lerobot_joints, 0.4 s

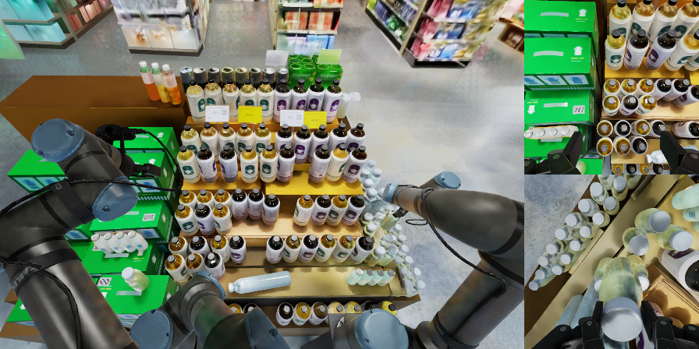R joints -114 -116 -111 -35 98 116, 492 -635 305, 15 6 -99, -64 77 -4, 46. L joints -45 -55 -110 -85 72 40, 377 371 705, 47 -1 -88, 2 -100 3, 88. Camera -76 28 1259, 64 -2 -77, -1 -100 2
{"right_j1.pos": -114.1, "right_j2.pos": -116.1, "right_j3.pos": -111.4, "right_j4.pos": -35.0, "right_j5.pos": 97.5, "right_j6.pos": 116.4, "right_grip.pos": 52, "left_j1.pos": -45.4, "left_j2.pos": -54.7, "left_j3.pos": -110.5, "left_j4.pos": -85.0, "left_j5.pos": 71.6, "left_j6.pos": 39.6, "left_grip.pos": 100}

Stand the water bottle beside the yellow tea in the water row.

{"right_j1.pos": -114.0, "right_j2.pos": -118.2, "right_j3.pos": -112.1, "right_j4.pos": -32.3, "right_j5.pos": 97.5, "right_j6.pos": 116.4, "right_grip.pos": 7, "left_j1.pos": -45.4, "left_j2.pos": -54.7, "left_j3.pos": -110.5, "left_j4.pos": -85.0, "left_j5.pos": 71.6, "left_j6.pos": 39.6, "left_grip.pos": 100}
